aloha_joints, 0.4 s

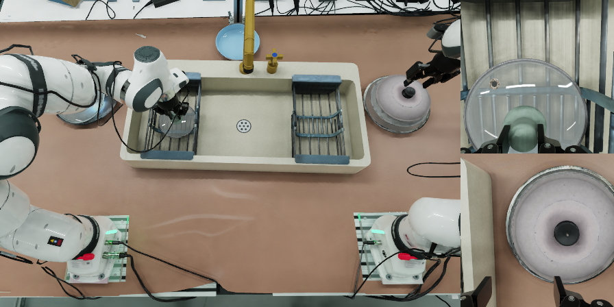R joints -17 -7 6 -134 10 126 -14, 479 -588 224, 1 13 -99, -5 -99 -13, 67. L joints -14 15 -15 -132 2 145 -28, 444 259 74, -2 -2 -100, -6 -100 2, 32. Camera -38 30 1035, 32 1 -95, 0 -100 -2
[-0.252, 0.257, -0.267, -2.310, 0.040, 2.527, -0.497, 0.36, -0.291, -0.122, 0.099, -2.345, 0.180, 2.208, -0.251, 0.75]

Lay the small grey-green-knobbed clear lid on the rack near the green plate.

[-0.260, 0.242, -0.258, -2.338, 0.076, 2.537, -0.537, 0.00, -0.309, -0.063, 0.091, -2.299, 0.075, 2.230, -0.223, 0.75]
